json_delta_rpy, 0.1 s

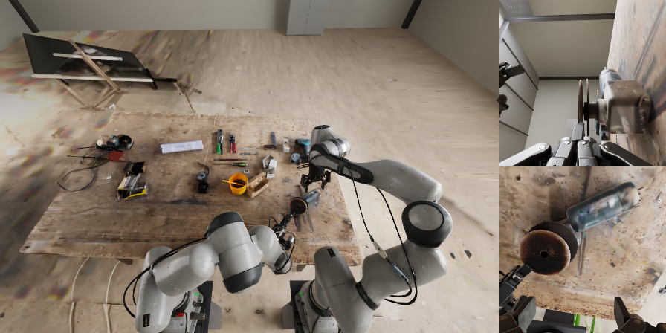R 462 -345 225, -34 -6 -94, 17 -99 0, 89. L 394 -240 93, 77 -64 0, 0 0 -100, 1. Camera -117 -15 1149, 63 1 -78, 0 -100 -1

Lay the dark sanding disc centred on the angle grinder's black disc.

{"left": {"position": {"x": -0.7, "y": 0.0, "z": 0.2}, "grip": 0.22}}
